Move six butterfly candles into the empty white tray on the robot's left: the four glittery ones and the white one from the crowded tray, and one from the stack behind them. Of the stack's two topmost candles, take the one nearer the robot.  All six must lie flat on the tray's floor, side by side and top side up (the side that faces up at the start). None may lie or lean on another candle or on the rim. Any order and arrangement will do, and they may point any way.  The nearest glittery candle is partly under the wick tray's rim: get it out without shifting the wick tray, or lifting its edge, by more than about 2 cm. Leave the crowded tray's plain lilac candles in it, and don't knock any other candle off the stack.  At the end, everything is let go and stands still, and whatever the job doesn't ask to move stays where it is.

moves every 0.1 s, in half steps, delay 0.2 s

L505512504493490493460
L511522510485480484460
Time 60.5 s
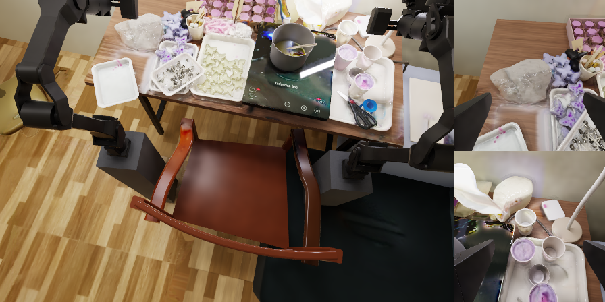C570 R622640398509562578599498489086 L422647419509568573599500487087

L521538517476464470460
L525550520469454463482
L528558520467446464500
L529560519468442469500
L530564516469438475500
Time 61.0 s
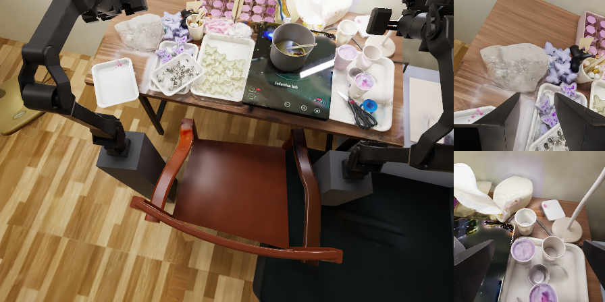C570 R622640398509562578599498489086 L426656422506579561597481516032

L533564514469436478500
L533564510472434483500
L533564507474432486500
L531568504477430491500
L532568501481430496500
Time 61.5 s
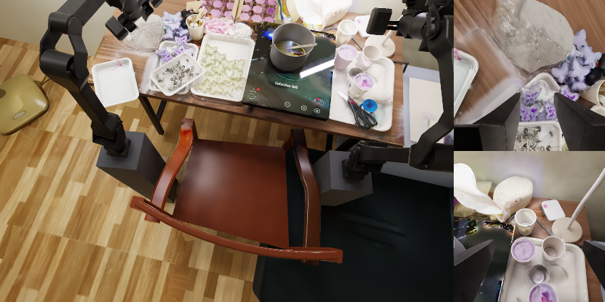C570 R622640398509562578599498489086 L434672425494592538568476569031

L532570498485428503500
L531566496490428507500
L526554495494442509500
L518540495496456508500
L511520498498478504500
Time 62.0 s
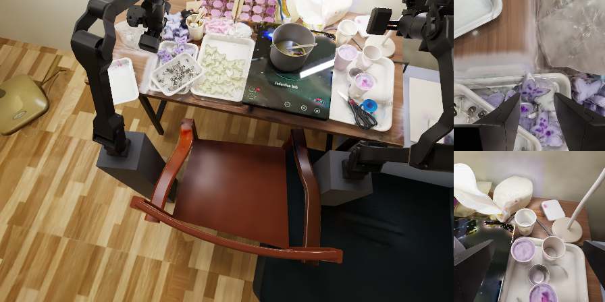C570 R622640398509562578599498489086 L442689424476596515516488598031

L504504499500494500500
hold
hold
hold
hold
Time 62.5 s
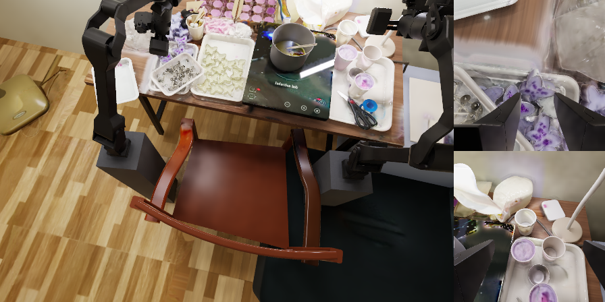C570 R622640398509562578599498489086 L443693423472595510502490599031

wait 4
L489518502498502504500
L480538506496502505500
L478546507
L482544505
L487534502
L491526504
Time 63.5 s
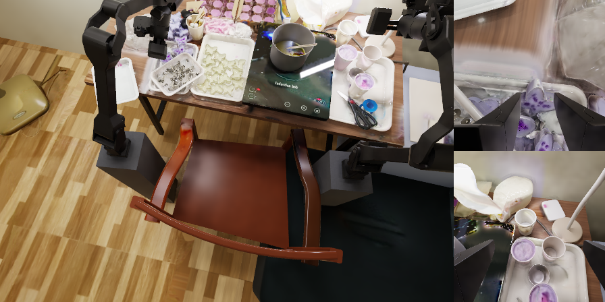C570 R622640398509562578599498490086 L440699424470595509503491600031

L495514503
L498506501
hold
hold
hold
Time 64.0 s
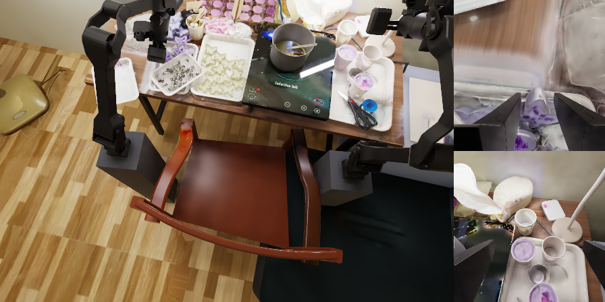C570 R622640398509562578599498490086 L439704425470595509503491600031

hold
L499500498500502500481
L499500498498502501481
L500498500500500500493
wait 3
L498496504500500500506
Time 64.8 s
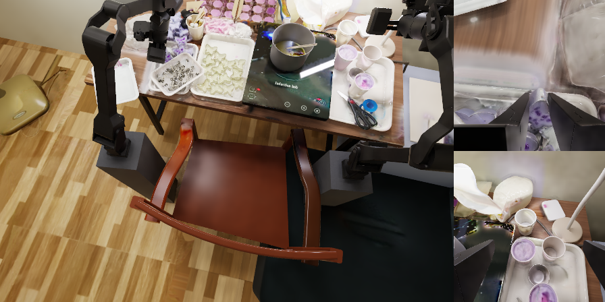C570 R622640398509562578599498490086 L438704425470595509504492600016

L493490504
L490486507
L490486507
L493470504
L497454499499502498500
